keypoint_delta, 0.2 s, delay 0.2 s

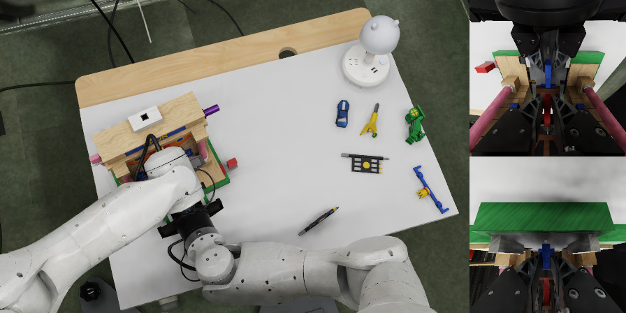R -129 1153 309, -39 49 78, -90 0 -44, 12. L -144 1101 339, -17 93 33, -90 0 -44, 10. Camera 1230, 0 95 32, 100 0 0

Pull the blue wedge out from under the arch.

R503501494490500494512500505 L499499502509499506491499497
